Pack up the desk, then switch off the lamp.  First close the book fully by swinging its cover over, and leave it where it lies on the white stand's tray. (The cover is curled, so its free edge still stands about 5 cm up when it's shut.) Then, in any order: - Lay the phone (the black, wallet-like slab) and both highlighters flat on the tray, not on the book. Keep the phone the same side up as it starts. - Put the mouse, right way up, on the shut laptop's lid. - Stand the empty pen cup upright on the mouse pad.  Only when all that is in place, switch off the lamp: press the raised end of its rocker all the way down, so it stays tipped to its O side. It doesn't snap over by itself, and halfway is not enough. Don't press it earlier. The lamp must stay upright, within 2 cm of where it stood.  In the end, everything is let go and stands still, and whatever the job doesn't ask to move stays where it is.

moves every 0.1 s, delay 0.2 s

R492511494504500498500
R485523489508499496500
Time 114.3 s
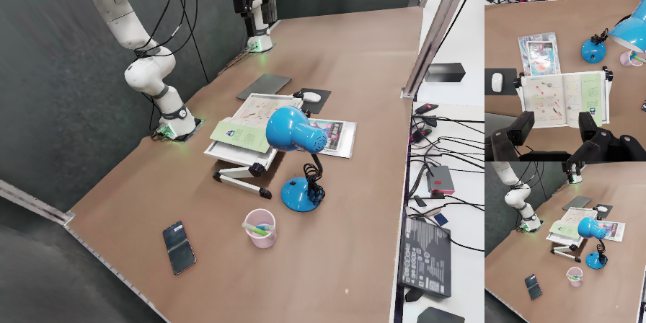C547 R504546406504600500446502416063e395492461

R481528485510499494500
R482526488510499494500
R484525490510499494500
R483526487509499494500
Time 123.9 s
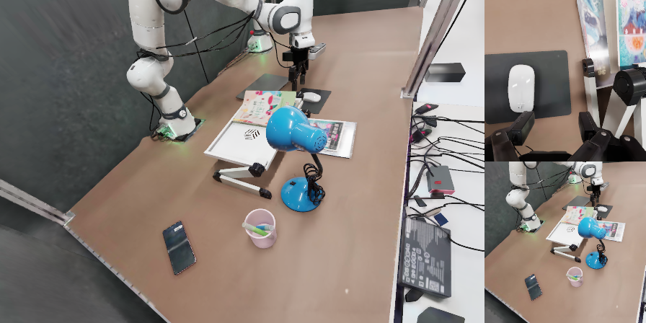C547 R545638480496600492440491421063e443515461

R519516511503502498500
R516512509503502498500
R510507505
R508507505
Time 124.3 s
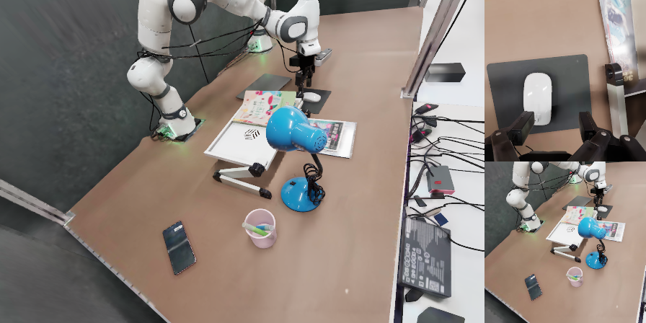C547 R552645484498600496438496422063e449522461

R508506505501501500500
R509507505502501499500
R507506503
R506504503
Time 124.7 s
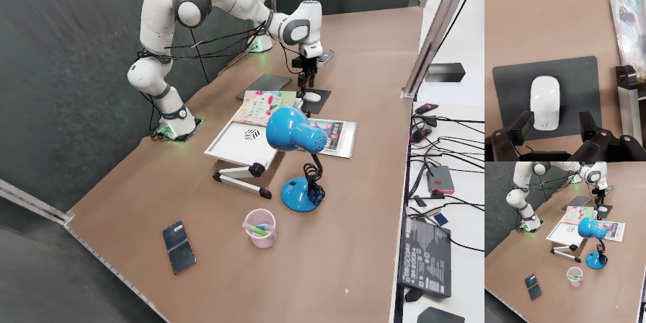C547 R555648486499600498437497422063e451525461

R506504504501501500500
R506505504
R505505503502501500500
R503502502
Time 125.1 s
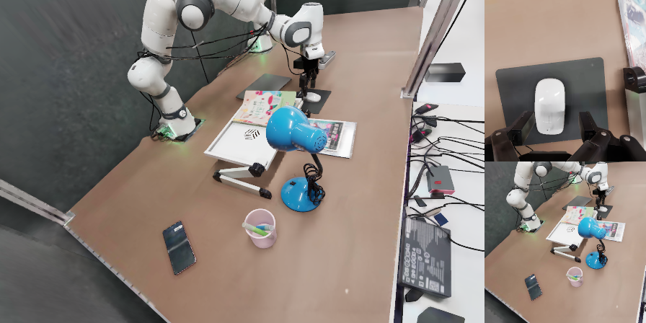C547 R557650487499600499436499423063e453527461

R502500500
hold
hold
hold
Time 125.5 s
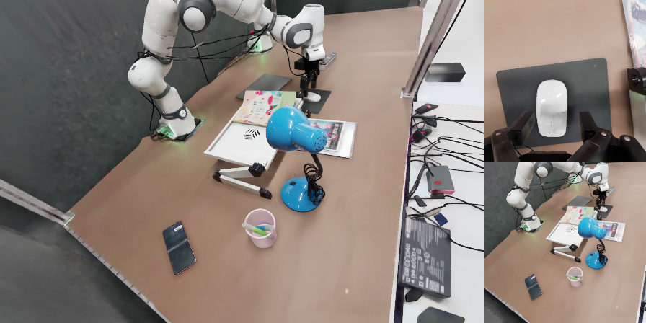C547 R558651487500600500436500423063e454528461

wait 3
R503507506500501500500
R505514511500503499500
R504518509
R502517501
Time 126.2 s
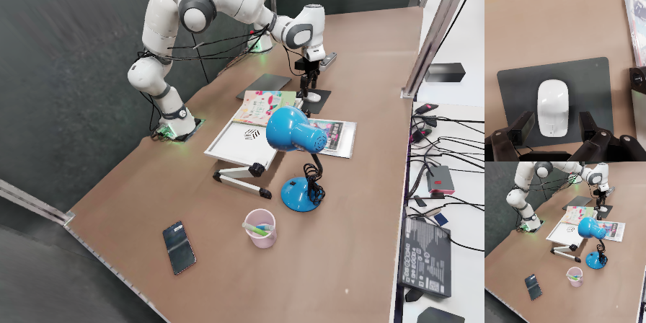C547 R559654491500600501434501425063e455530461

R501515496
R501516498
R501510500499500500460
R501502499499500500460
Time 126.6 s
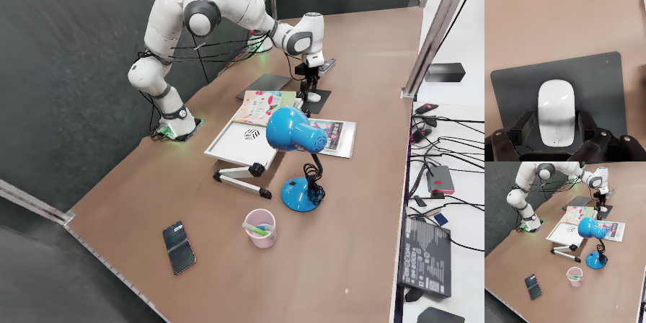C547 R559660491500600501434501425063e457533462

R501497499499500500460
R500499499499500500460
R500500499499500500460
R500500499499500500460
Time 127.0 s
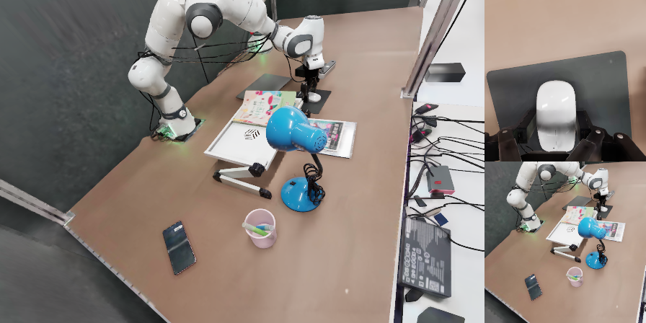C547 R559661491500600501434501425054e457534462

hold
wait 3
R500484499
R500467500
R498466500
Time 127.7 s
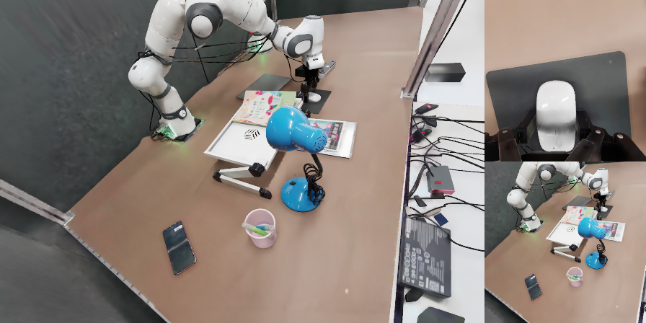C547 R560660490500600500434500425054e457533463

R496479502
R498498501
hold
hold
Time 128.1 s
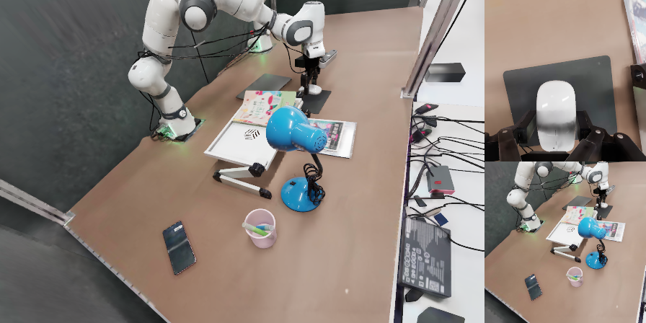C547 R559649490500600499434499425054e454528463

hold
hold
hold
hold
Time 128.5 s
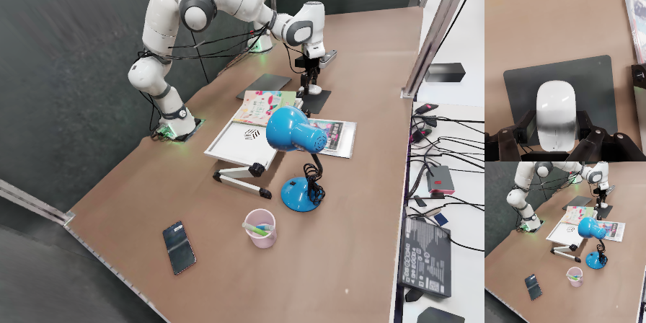C547 R559649490500600500434500425054e454528463

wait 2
R489500510
R477500520
R471499524
R473498521
R474499520
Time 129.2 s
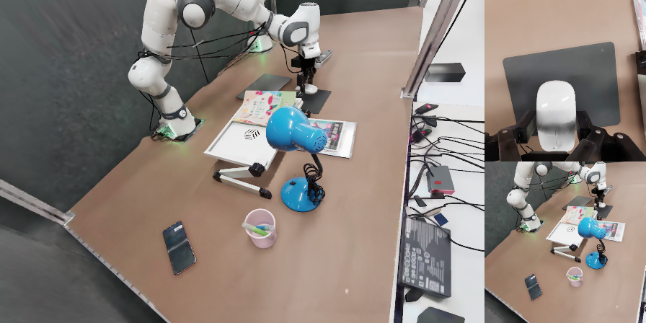C547 R552650497500600500435500424054e451525464

R473500521
R473499523
R473499522
R473500521
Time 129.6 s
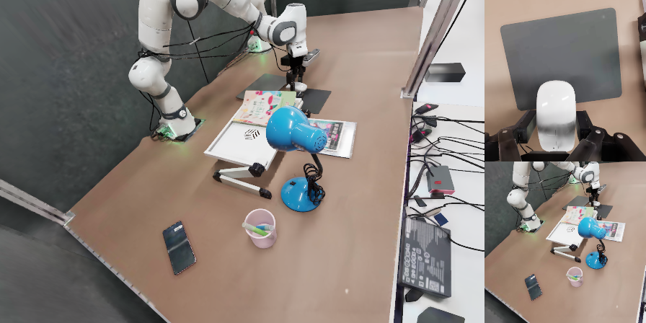C547 R540650508500600500434500424054e446518468

R473499521
R473498522
R474499522
R473500522
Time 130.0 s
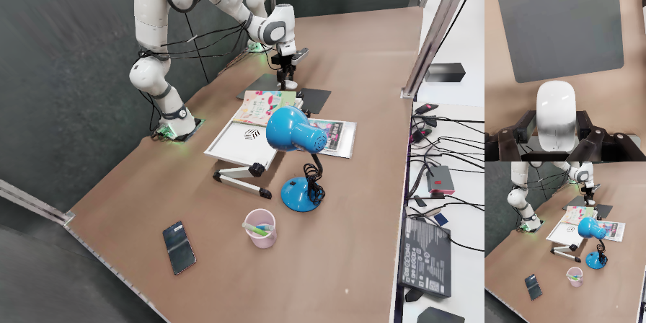C547 R530650516500600500434500424054e442514471

R473500521
R473499521
R474498521
R474499521
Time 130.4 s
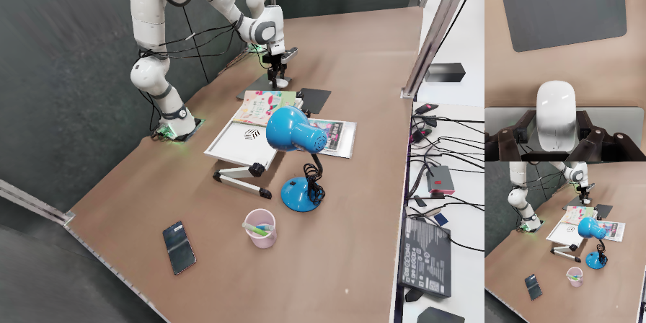C547 R519650525500600500435500424054e438511474

R475500521
R485499512
R489501508
R489504508
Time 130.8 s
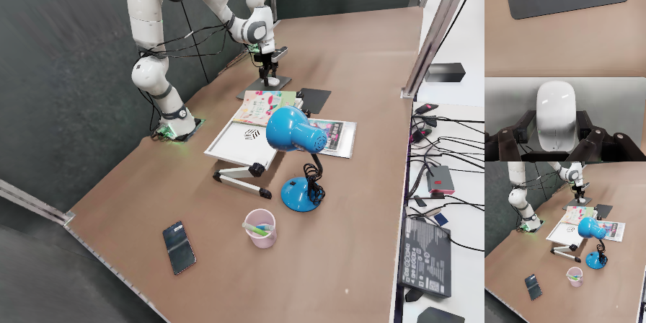C547 R510650534500600500435500424054e435508477

R487505510
R492506507
R498508500
R499510500
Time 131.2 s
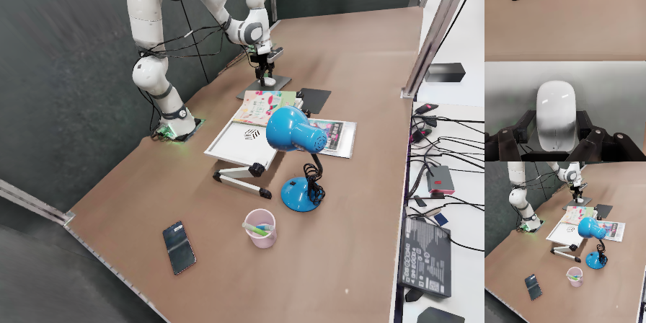C547 R506652537500600500434500425054e435508479

R500507501
R501504500
R501505499
R501508499
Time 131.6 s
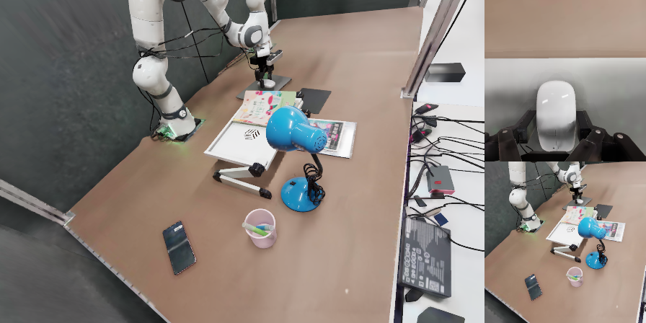C547 R505654537500600500434500425054e436509479

R501509499
R502506499
R502503500499500500514
R502501500499500500509
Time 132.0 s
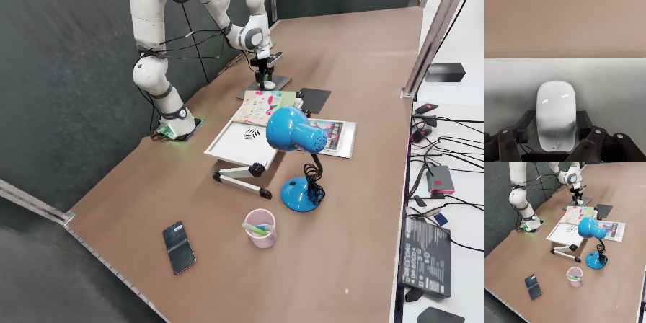C547 R505657537500600500434500425054e437510480

R501500499499500500509
R501500499500500499505
R500501499
hold
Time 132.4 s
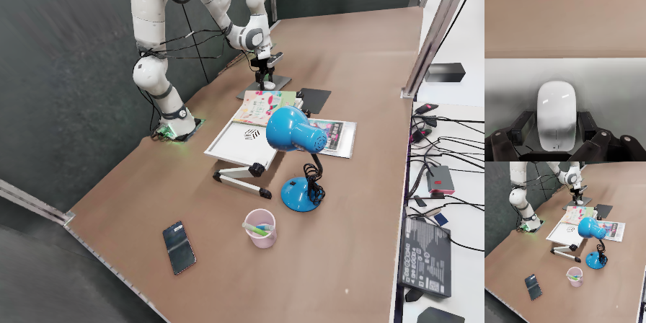C547 R506657538500600500435500424063e437511480

hold
hold
hold
hold
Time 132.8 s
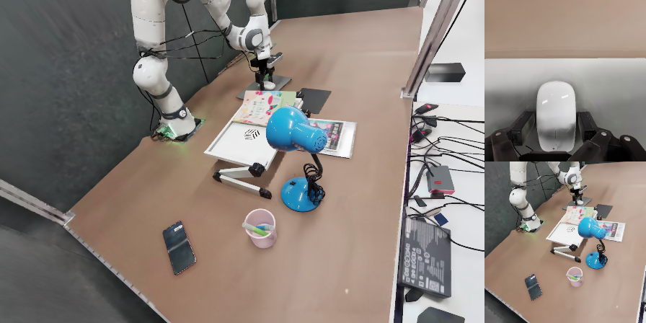C547 R505657537500600500434500424063e436510480

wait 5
R500482500
R500464500
R496452494
R494455489500498502500
R491465475500495502500
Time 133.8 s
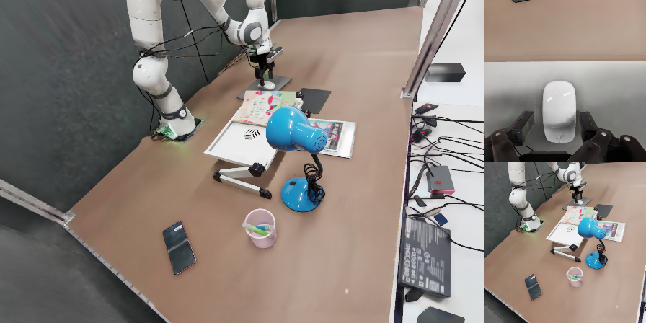C547 R506645537502600500434501425063e430505478

R489467466500494501500
R485469459501493500500
R485471459501493501500
R486473459501493501500
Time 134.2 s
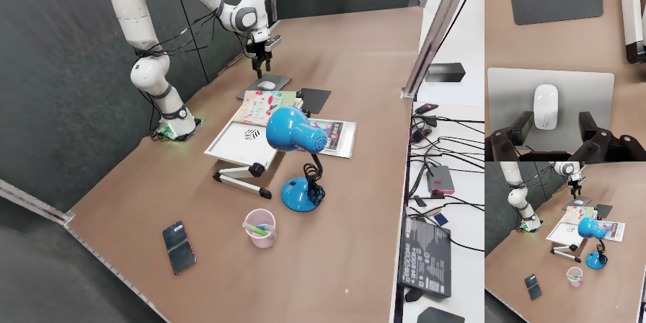C547 R503631524501600499441500420063e415497476

R487472459501493501500
R485472458501492501500
R485473458500492501500
R488480463501493501500
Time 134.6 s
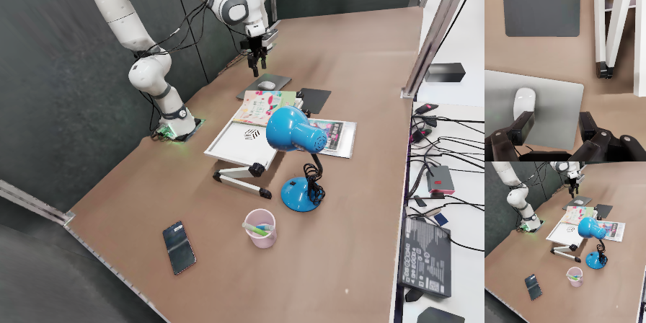C547 R497618503501600499451500413063e396492475

R488485468501494500500
R489487472501495500500
R489487471500495500500
R489488470501495501500
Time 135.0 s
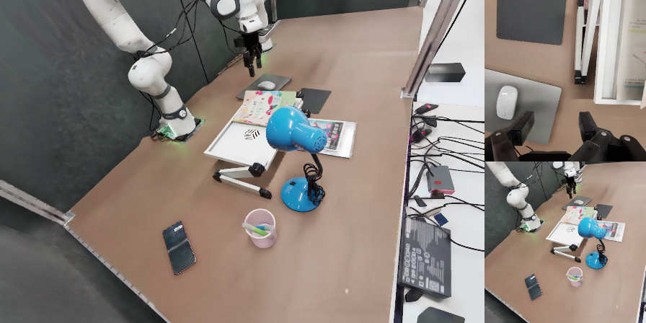C547 R493611489501600499458500409063e385491475

R489491469501495501500
R488492469501494501500
R487493469500494500500
R488493469500495500500
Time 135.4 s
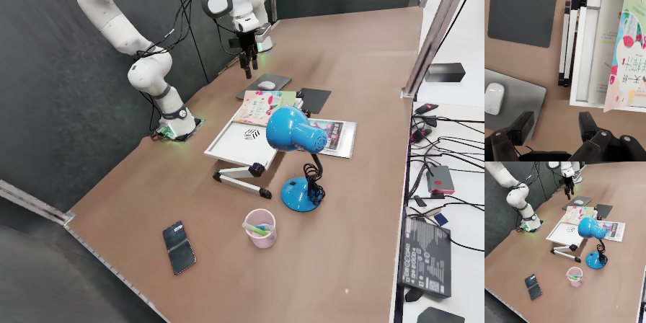C547 R489608478500600500464500407063e378491474

R488495468500495500500
R488497468500494501500
R487498467500494501500
R487499468500494500500
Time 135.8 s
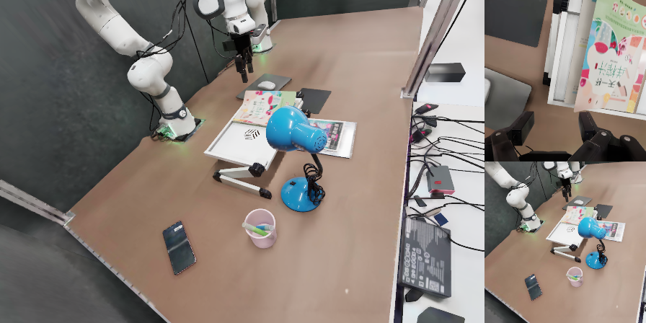C547 R484605463500600500472500404063e372492474

R487500467500495500500
R486502468500495500500
R487503468501495500500
R487504468501494500500
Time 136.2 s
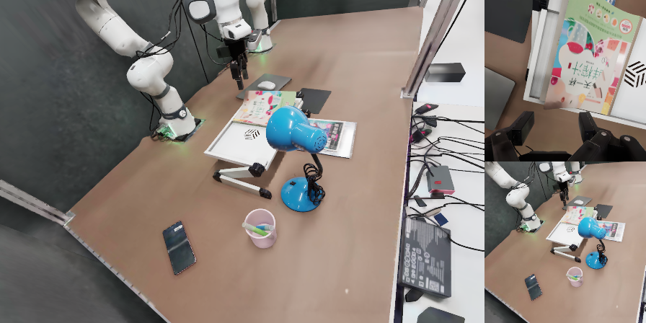C547 R479605451500600500478500402063e369493473

R487504467500494500500
R488505468500495500500
R487505469500495500500
R487506468500495500500
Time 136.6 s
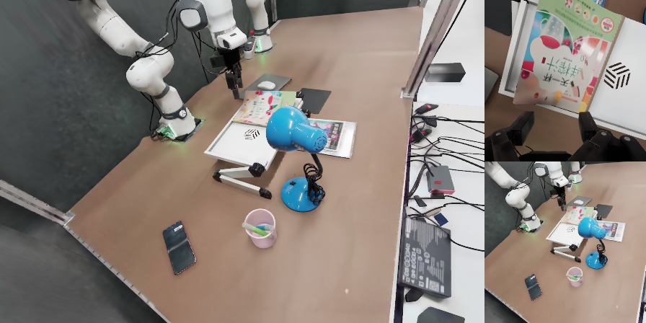C547 R473607436500600500486500401063e368493472

R488506468500495500500
R488506467500495500500
R488506467500495500500
R488506467500495500500
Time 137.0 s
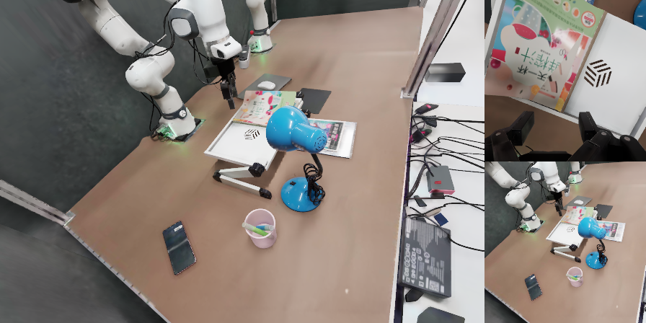C547 R469609424501600500492500400063e368493471

R488506468500494501500
R488505467500494501500
R488505467500495500500
R488506467500495500500
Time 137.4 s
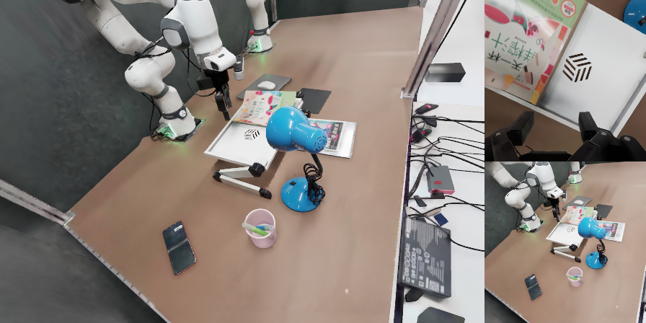C547 R463612411500600500500500400063e370492468

R487507467500495500500
R488507467500495501500
R487507467500495500500
R487507468500495500500
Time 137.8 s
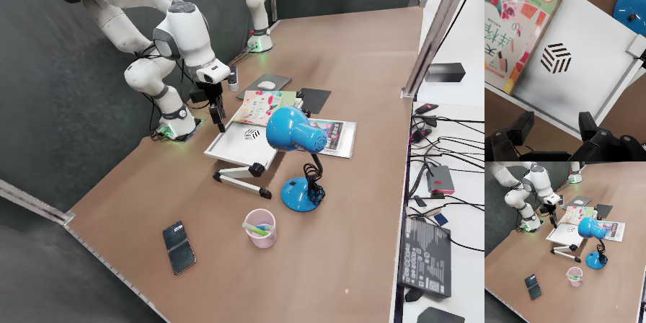C547 R458614397500600500506500400063e374492465

R487507468500495500500
R487507467500494501500
R488508467500495500500
R488508468500495500500
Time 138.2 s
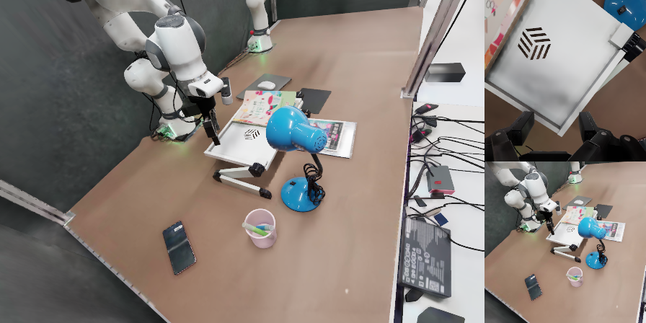C547 R451618383500600500514500401063e380491460

R487508469501495500500
R487508469501495500500
R488509468501495500500
R488509468500495500500
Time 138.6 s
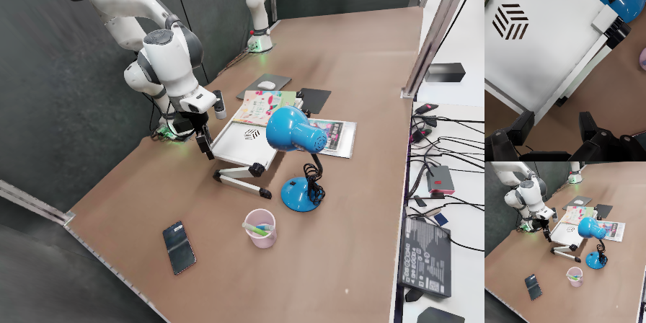C547 R446621370500600500521500402063e386492455

R488509468500495500500
R487509469500495500500
R487510469501495500500
R487510469501495499500
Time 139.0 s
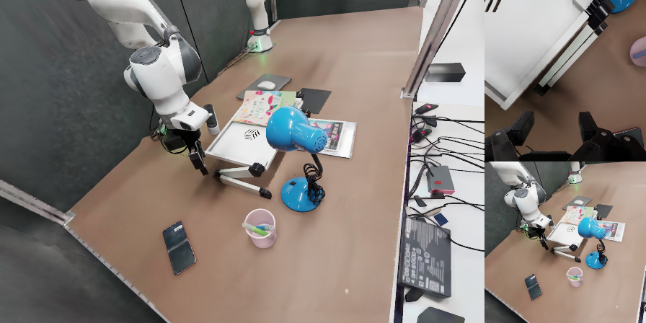C547 R441624359500600499527500404063e394493449

R487510468501495499500
R487510469500494500500
R488510469500495500500
R488511470501495499500
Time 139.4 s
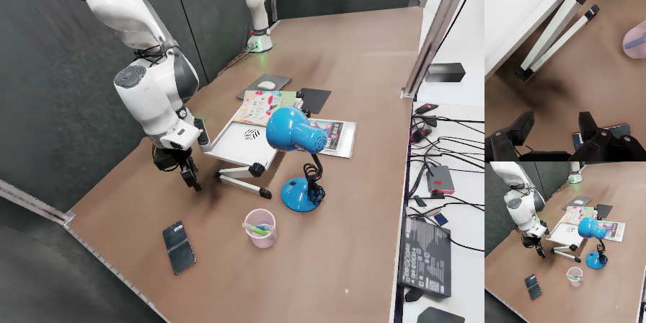C547 R434629344499600500535500406063e403497441

R487511469501495499500
R487510469501495500500
R489510469501495500500
R489510470501495499500
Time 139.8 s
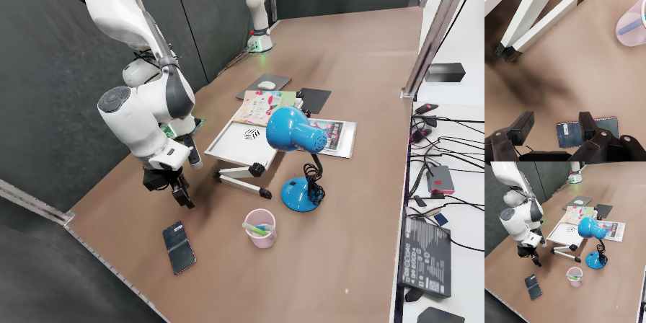C547 R428632333499600500540500409063e409502434

R489510472501495499500
R494507483501496499500
R498505487
R497505487500498499500
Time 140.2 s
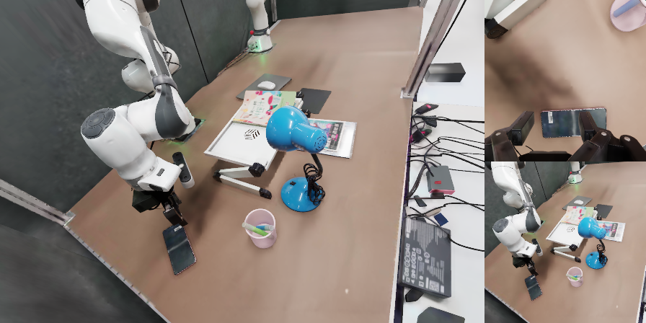C547 R423636322499600500546500411063e412507426

R495506485500497499500
R496506489
R499504492
R499503493501498500500
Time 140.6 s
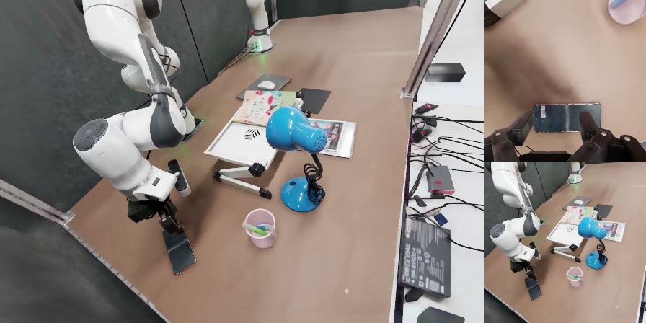C547 R421638317500600500548500412063e413510423

R499503493
R499503493
R499503494501499499500
R499503495
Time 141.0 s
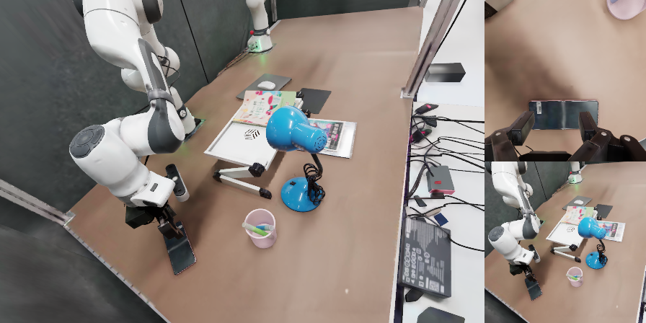C547 R420638315499600500549500413063e413512420

R500503497
R502502499
R503502500
R502501500
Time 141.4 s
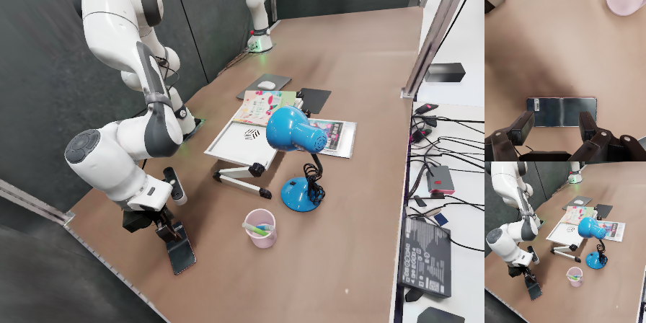C547 R419639313499600500550500413063e413513419

hold
R501501500
hold
hold
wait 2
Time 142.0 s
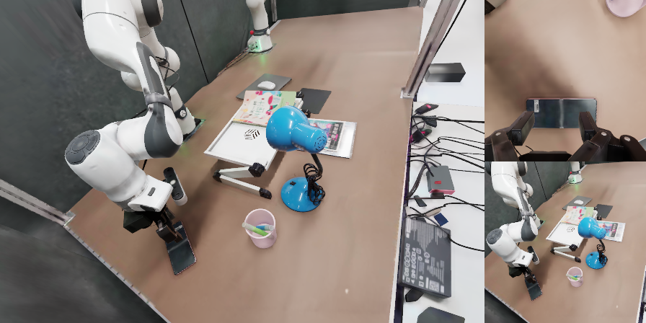C547 R419639313500600501550501414063e414513418

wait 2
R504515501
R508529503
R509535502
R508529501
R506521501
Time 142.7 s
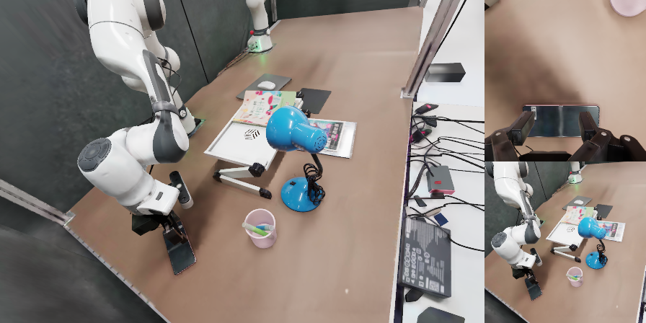C547 R422650315500600501550501414063e416517416

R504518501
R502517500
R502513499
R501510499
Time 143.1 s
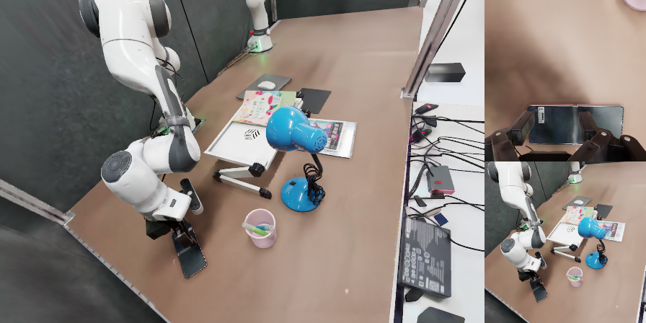C547 R424657315500600501550501414063e418521413

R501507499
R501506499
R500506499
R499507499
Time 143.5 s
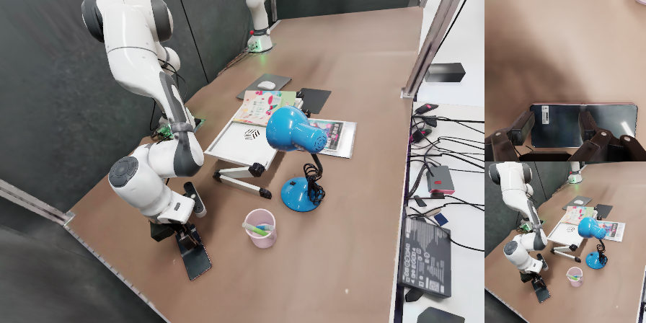C547 R424660315500600501550501414063e418522412

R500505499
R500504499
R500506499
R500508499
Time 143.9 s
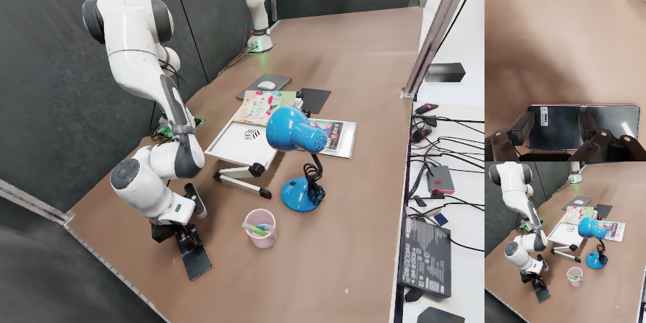C547 R424661315500600501550501413063e419523411

R500508500
R500508500
R500508500
R500508500
R500508500
R500508500
R500508500
R500508500
R513501496
R524495492
R530491491
R514492495
R507495496
R510498496
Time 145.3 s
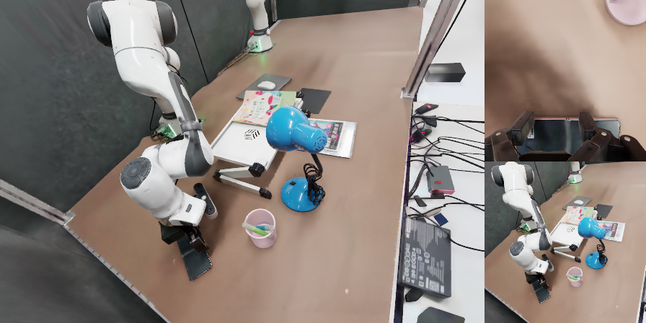C547 R434659312501600501550500414063e421525411

R516498496
R508503498
R500507499
R498509499
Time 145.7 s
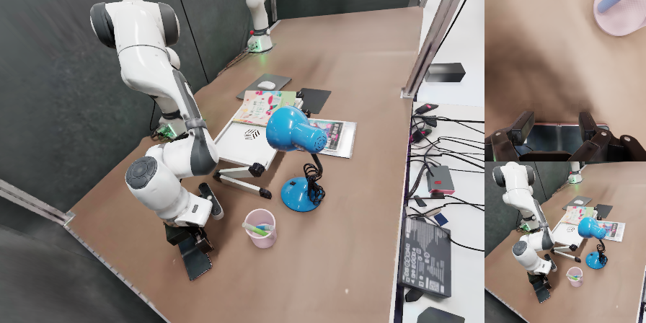C547 R438659311501600501550501414063e422526411

R501508498
R501504499
R500502499
R500502499
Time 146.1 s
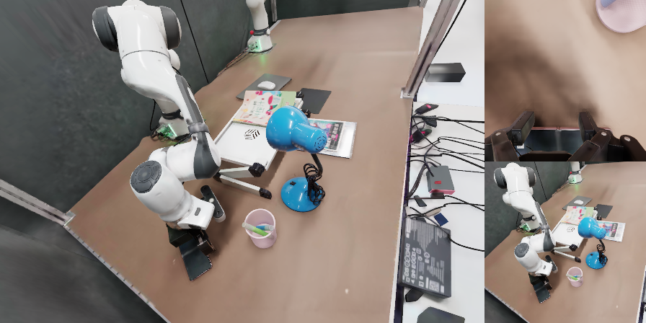C547 R438662311500600501550501414063e423528410

R500503499
R500504499
R500503499
R500503499
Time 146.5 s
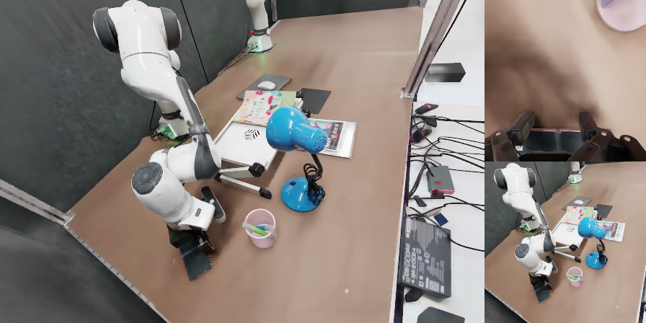C547 R438663311500600501550501414063e423528409

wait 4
R497499498
R495497496
R487497490499505500500
R482497485500511500500
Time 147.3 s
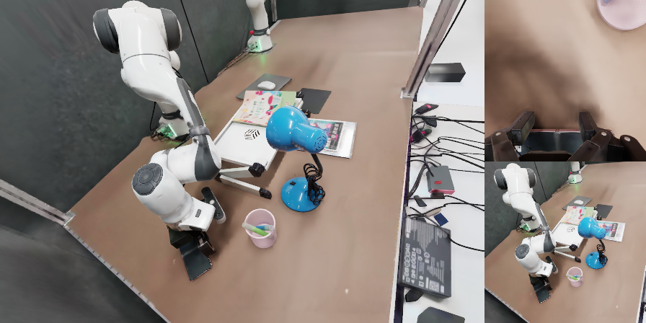C547 R436663310500600501549500413063e422529408

R477499482500515500500
R476499482501517500500
R474499484500517501500
R473498486500517501500
